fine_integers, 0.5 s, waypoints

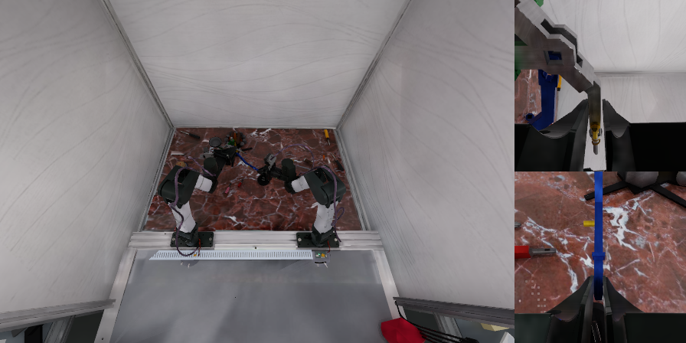R 361 -22 71, 48 85 -22, 87 -49 1, 8. L 433 116 173, 94 -34 3, -1 4 100, 10. Camera -178 4 964, 51 -1 -86, 0 -100 1
36125,-2156,7125,-17752,-10471,-14328,789,43291,11566,17253,13119,9507,9285,1045

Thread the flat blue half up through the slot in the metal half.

35309,-2395,7332,-17877,-10411,-14350,0,43296,11579,17260,13096,9513,9303,0
